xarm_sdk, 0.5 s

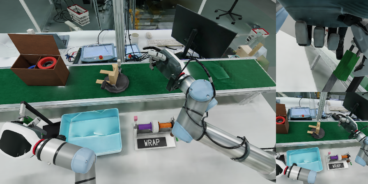R 666 -40 393, 9 89 44, 83 18 -54, 96, tips 39 54 200, 47 166 207, 32 113 125, 3 132 142, -23 143 118. L 368 483 228, 81 31 -50, -36 93 0, 40, tips -21 90 196, -24 144 201, -19 114 125, -3 124 104, 16 127 84. Camera 154 25 818, 56 -4 -83, 1 -100 6
right.set_servo_cartesian([666.1, -40.5, 392.6, -50.6, -46.1, -36.5])
right.set_gripper_position(850)
right.move_thumb(39.3, 53.6, 199.9)
right.move_index(46.5, 166.3, 207.1)
right.move_middle(32.4, 113.4, 124.7)
right.move_ring(2.7, 131.5, 142.4)
right.move_little(-22.7, 143.0, 118.4)
left.set_servo_cartesian([367.6, 482.8, 228.2, 179.9, 60.2, -159.2])
left.set_gripper_position(344)
left.move_thumb(-20.9, 90.4, 195.8)
left.move_index(-23.8, 143.5, 200.9)
left.move_middle(-18.6, 114.2, 124.6)
left.move_ring(-2.7, 123.7, 104.2)
left.move_little(16.3, 127.3, 83.8)

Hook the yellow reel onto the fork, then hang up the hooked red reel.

left.set_servo_cartesian([369.9, 483.8, 231.6, 179.9, 60.2, -159.2])
left.set_gripper_position(0)
left.move_thumb(-18.5, 100.7, 190.2)
left.move_index(-20.9, 134.6, 195.5)
